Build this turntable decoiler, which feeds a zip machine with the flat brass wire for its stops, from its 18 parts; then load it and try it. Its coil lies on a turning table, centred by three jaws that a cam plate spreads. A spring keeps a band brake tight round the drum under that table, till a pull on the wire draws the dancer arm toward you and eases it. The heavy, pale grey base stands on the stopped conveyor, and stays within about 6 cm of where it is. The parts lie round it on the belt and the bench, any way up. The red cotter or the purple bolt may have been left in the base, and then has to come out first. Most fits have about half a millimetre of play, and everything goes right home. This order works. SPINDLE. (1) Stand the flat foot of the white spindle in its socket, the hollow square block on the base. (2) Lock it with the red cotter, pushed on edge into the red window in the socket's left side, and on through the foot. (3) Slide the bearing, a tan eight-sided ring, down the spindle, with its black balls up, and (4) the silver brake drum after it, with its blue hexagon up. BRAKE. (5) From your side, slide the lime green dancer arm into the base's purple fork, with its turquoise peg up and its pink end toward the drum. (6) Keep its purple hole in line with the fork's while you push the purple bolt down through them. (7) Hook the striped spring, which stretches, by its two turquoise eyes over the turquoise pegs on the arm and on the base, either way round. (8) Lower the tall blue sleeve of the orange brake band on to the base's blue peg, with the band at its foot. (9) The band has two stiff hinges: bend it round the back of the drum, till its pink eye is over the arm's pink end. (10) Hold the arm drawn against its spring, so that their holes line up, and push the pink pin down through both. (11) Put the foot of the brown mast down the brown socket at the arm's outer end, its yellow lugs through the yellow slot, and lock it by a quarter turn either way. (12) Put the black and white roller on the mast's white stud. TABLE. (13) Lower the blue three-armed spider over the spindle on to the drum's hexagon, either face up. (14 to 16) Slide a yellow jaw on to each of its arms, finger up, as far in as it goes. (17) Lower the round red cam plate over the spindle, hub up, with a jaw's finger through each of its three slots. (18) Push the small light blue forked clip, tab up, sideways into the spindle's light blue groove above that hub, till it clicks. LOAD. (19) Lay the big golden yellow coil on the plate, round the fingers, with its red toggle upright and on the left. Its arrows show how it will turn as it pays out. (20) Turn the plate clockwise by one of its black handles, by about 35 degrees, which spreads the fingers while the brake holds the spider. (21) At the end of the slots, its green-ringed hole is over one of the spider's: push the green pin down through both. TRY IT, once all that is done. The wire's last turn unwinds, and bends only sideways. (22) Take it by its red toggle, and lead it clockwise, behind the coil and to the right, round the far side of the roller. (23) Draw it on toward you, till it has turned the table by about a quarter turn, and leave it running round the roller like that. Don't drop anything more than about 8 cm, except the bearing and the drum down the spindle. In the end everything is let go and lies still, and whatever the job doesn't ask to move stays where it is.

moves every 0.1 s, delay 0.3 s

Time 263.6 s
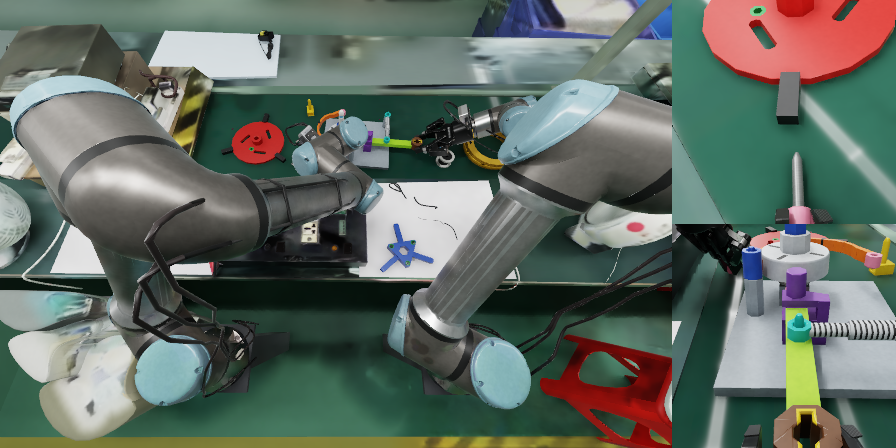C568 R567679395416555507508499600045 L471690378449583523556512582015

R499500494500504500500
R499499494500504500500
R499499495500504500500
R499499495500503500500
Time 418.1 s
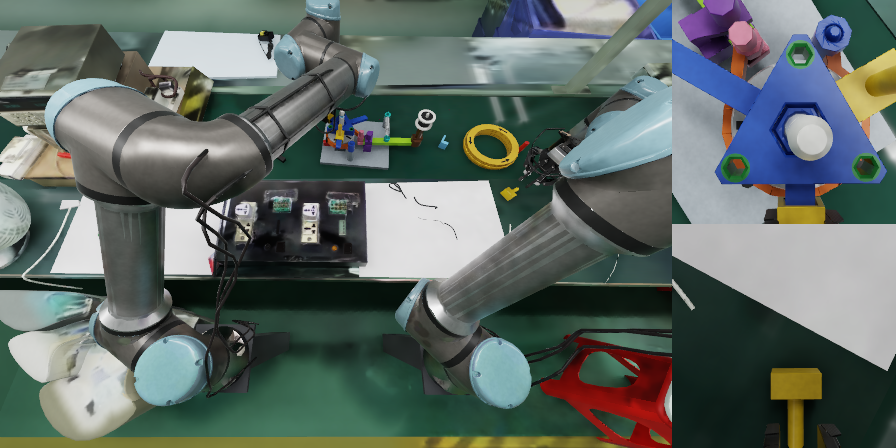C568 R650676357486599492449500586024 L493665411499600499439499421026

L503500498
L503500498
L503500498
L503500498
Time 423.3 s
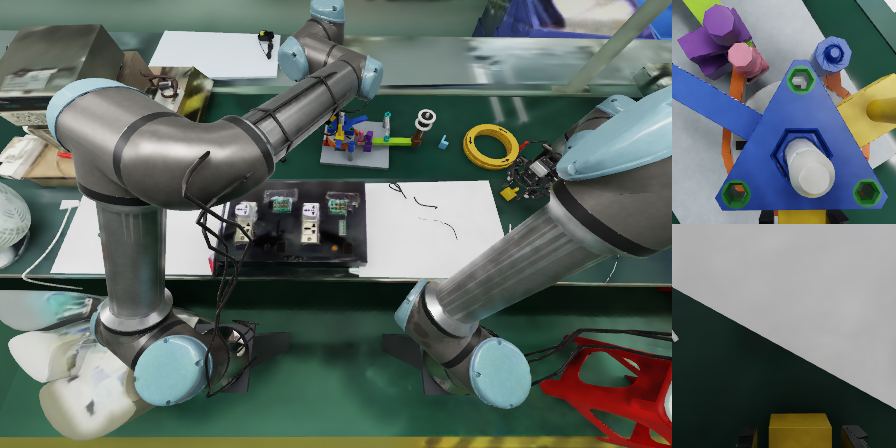C568 R643685353486599492449500586050 L496665409499600498439498421032

R499505499
R499505499
R499505500
R499506500
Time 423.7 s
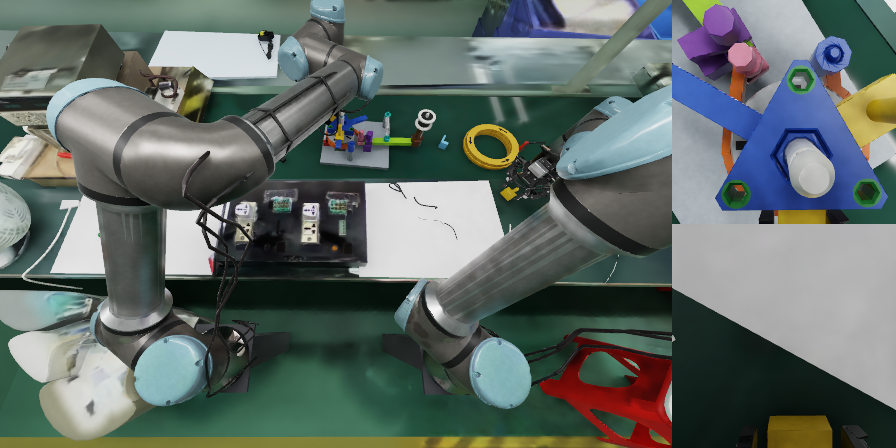C568 R643686353486599492449500586050 L496665409499600498439498421032

R499505500
R499504500500499500460
R499503500500499500460
R499502500500499500460
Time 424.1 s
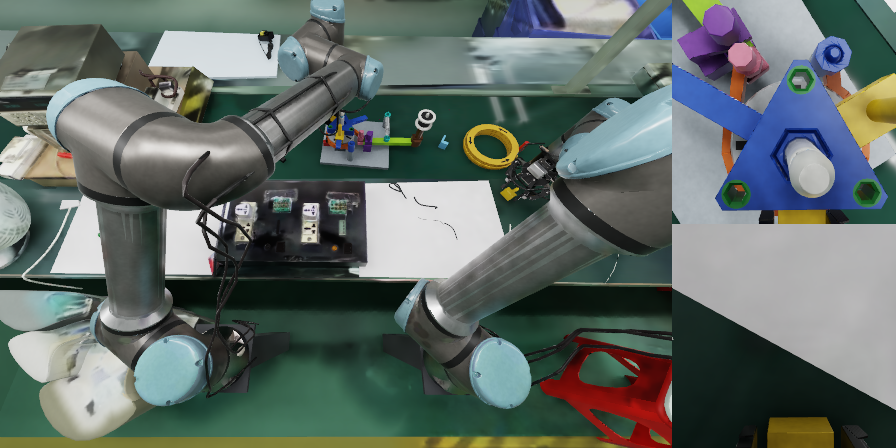C568 R643687353486599492449500586050 L496665409499600498439498421032

R499502499
R499501499500500500461
R498498498500500500464
R498499498500500500464
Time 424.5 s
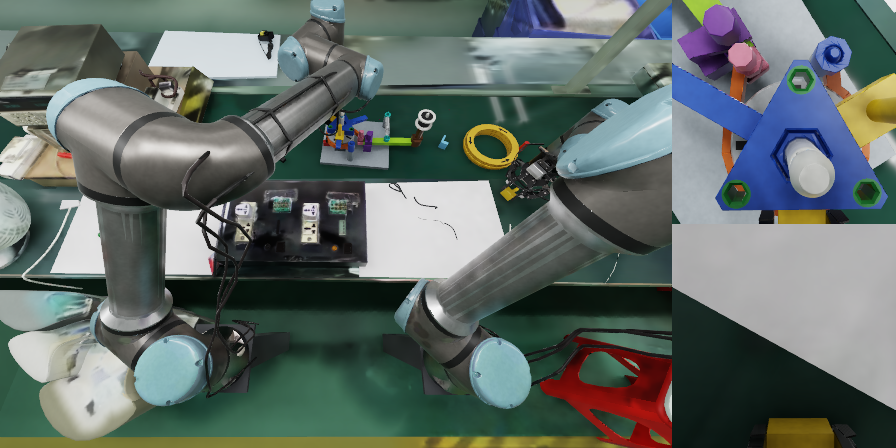C568 R643687353486599492449500586038 L496665409499600498439498421032

R498499498500500501464
R499499499
hold
hold
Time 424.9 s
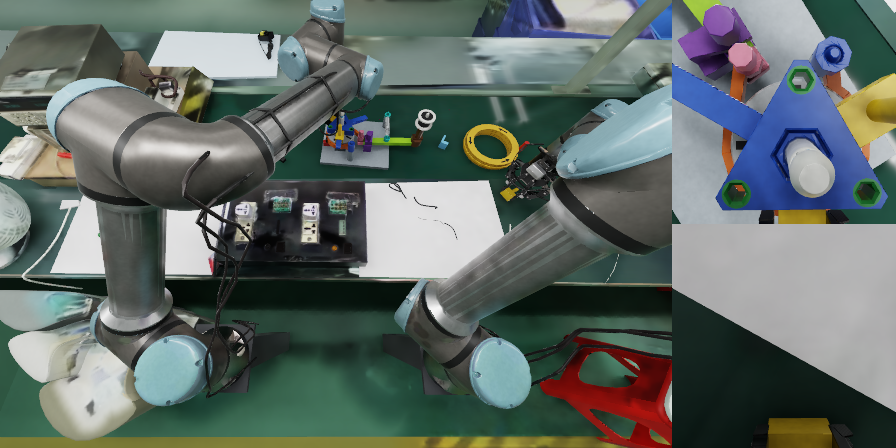C568 R643687352486599492449500586036 L496665409499600498439498421032

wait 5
R501493500
R501487500
R500482500
R500479500
R500477500
R500481501
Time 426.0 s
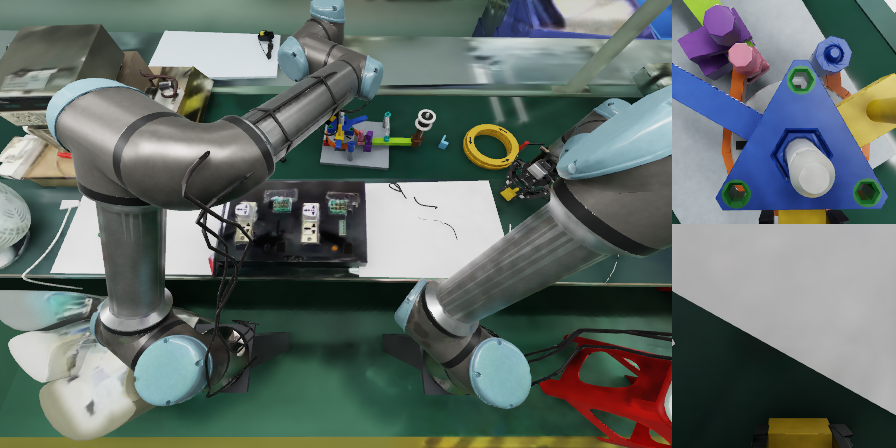C568 R642686352485598491449500586036 L496665409499600498439498421032

R500481501
R500480501
R500478500
R500481500
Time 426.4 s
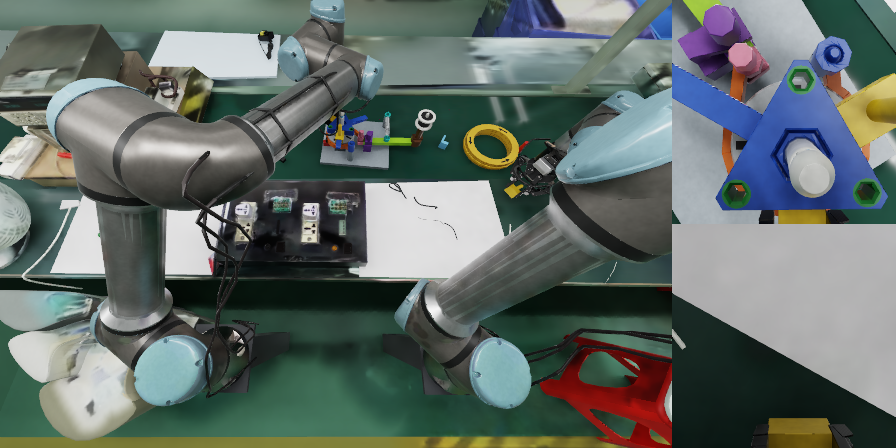C568 R642681352485599492449500586036 L496665409499600498439498421032

R500486500
R500491500
R500495500
R500498500
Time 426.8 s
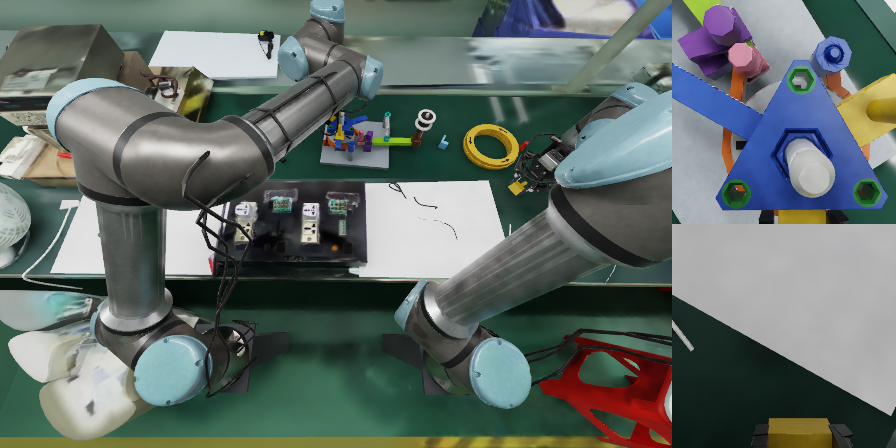C568 R643676352485599492449500586036 L496665409499600498439498421032

hold
hold
hold
hold
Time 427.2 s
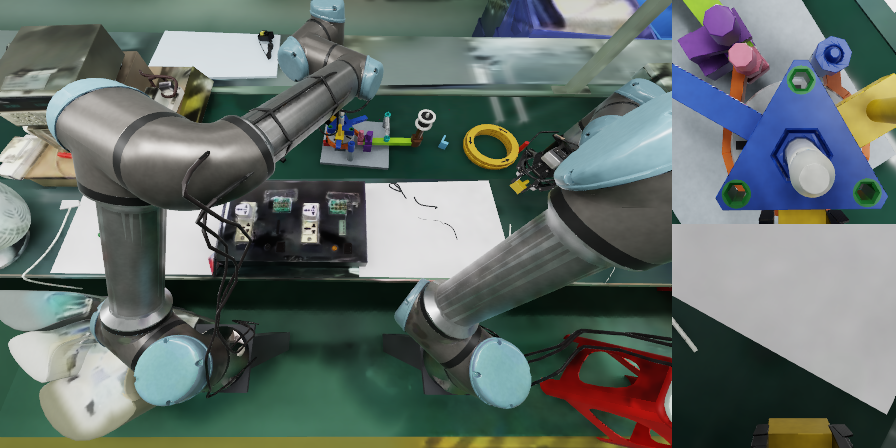C568 R642674352485599492449500586036 L496665409499600498439498421032

R498501502501499500490
R494499506503496500490
R486497513506490500490
R475494521510483501490
R465490529514476501490
R454487537519469501490
R444483542523463500490
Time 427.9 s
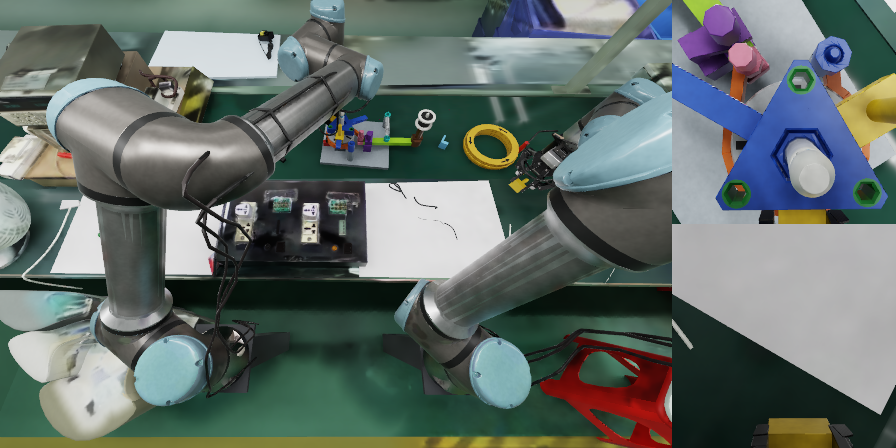C568 R641674354485599493446498584036 L496665409499600498439498421032

R435478546526457499490
R426474548529452498490
R418469548531448496490
R411465547533445495490
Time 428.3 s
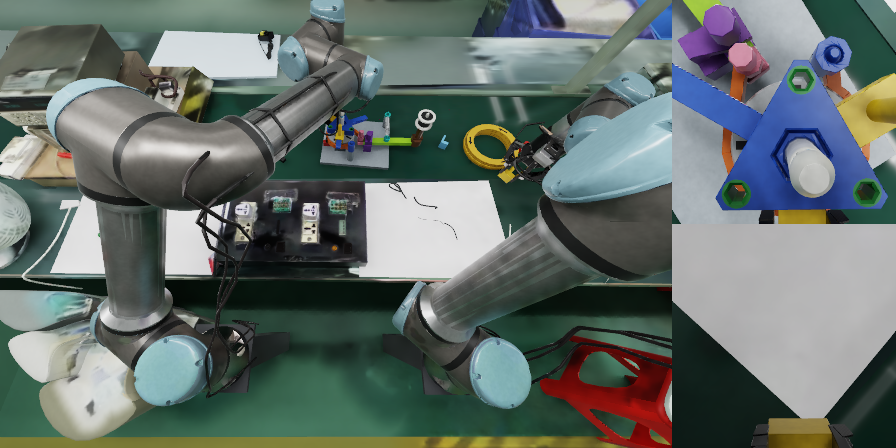C568 R632671362485599504428486568036 L496665409499600498439498421032

R406461543535443493490
R402458538536443491490
R400456532537443490490
R399454525537444489490
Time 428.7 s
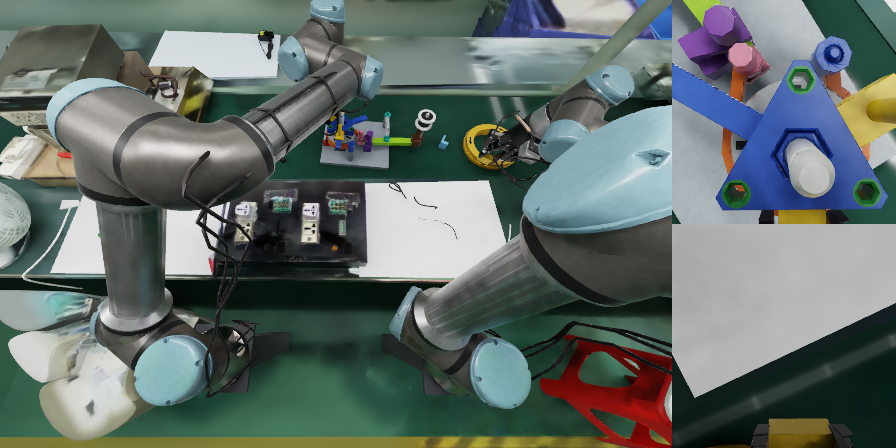C568 R613664373482596522407476527036 L496665409499600498439498421032

R401454518536447488490
R406455511535450488490
R412458505533455488490
R421462501530460489490
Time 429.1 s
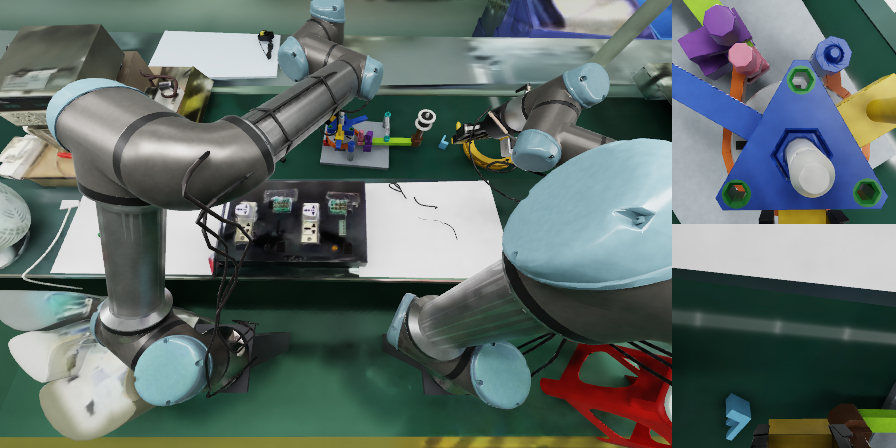C568 R589653382473588540405483474036 L496665409499600498439498421032

R432467497526466490490
R445473496521473492490
R460481496515480494490
R474488497510487496490
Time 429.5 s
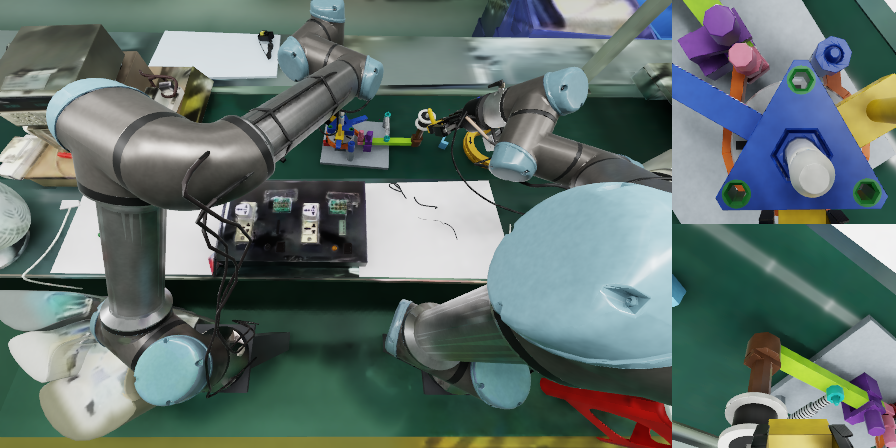C568 R568643384463578551422504438036 L496665409499600498439498421032

R484493498506492498490
R491497498503496499490
R495499499
R497500499
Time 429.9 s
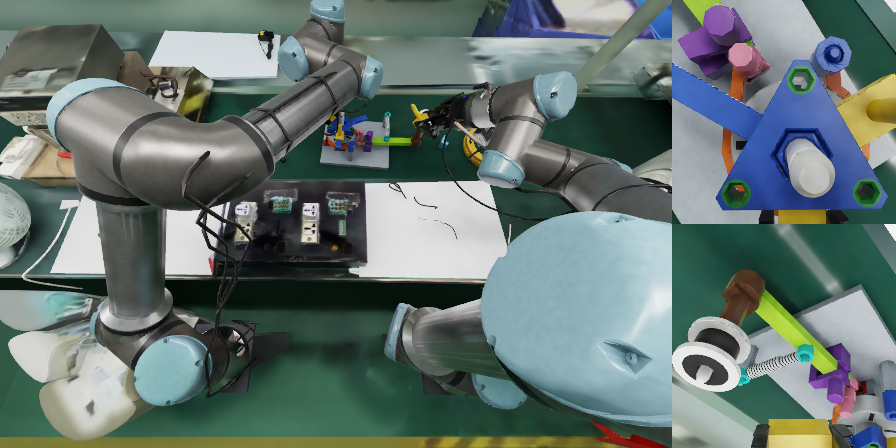C568 R558638383458572555435518426036 L496665409499600498439498421032

R498500499
hold
hold
hold
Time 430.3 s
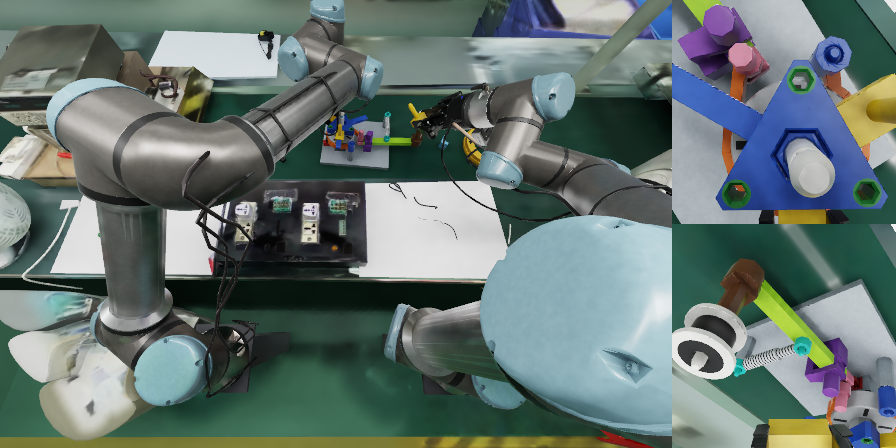C568 R556637383457571555437520425036 L496665409499600498439498421032

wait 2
L500494500
L500488500
L501482500
L501479501
L501477501
L501476500
